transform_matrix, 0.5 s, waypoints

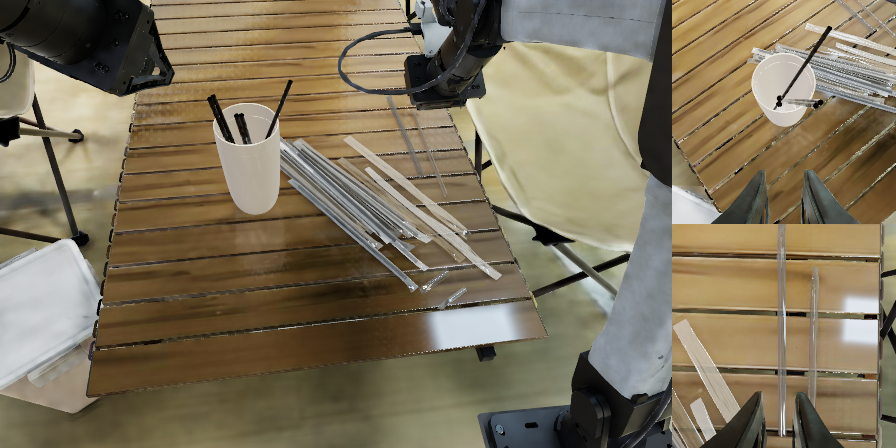R 466 -214 108, 48 4 -88, 9 -100 1, 17. L 285 113 302, 52 -35 -78, -56 -83 0, 19. Camera -88 -1 563, 59 -10 -80, -10 -99 5
right matrix: 0.872 0.093 0.481 0.466 0.085 -0.996 0.038 -0.214 0.483 0.008 -0.876 0.108; gripper: 0.017
left matrix: 0.641 -0.563 0.521 0.285 -0.438 -0.826 -0.354 0.113 0.630 -0.002 -0.777 0.302; gripper: 0.019

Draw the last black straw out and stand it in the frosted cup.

done
